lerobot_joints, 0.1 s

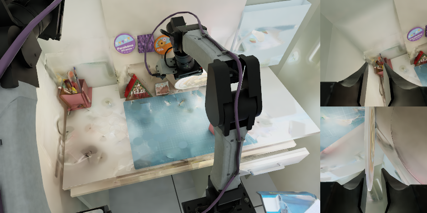R joints 3 111 97 -57 18 -86, 443 -233 152, 34 -28 -90, 93 -2 36, 21. L joints 0 72 106 -44 8 26, 342 161 484, 98 -15 -16, -20 -89 -41, 26. Camera -114 32 702, 60 -13 -79, -22 -98 -1
{"right_j1.pos": 2.8, "right_j2.pos": 110.6, "right_j3.pos": 97.2, "right_j4.pos": -56.7, "right_j5.pos": 17.5, "right_j6.pos": -86.0, "right_grip.pos": 25, "left_j1.pos": -0.3, "left_j2.pos": 72.0, "left_j3.pos": 106.3, "left_j4.pos": -43.6, "left_j5.pos": 8.5, "left_j6.pos": 26.0, "left_grip.pos": 29}

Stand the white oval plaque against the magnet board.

{"right_j1.pos": -2.3, "right_j2.pos": 116.4, "right_j3.pos": 111.0, "right_j4.pos": -63.1, "right_j5.pos": 7.0, "right_j6.pos": -92.3, "right_grip.pos": 26, "left_j1.pos": -0.3, "left_j2.pos": 72.0, "left_j3.pos": 106.3, "left_j4.pos": -43.6, "left_j5.pos": 8.5, "left_j6.pos": 26.0, "left_grip.pos": 30}
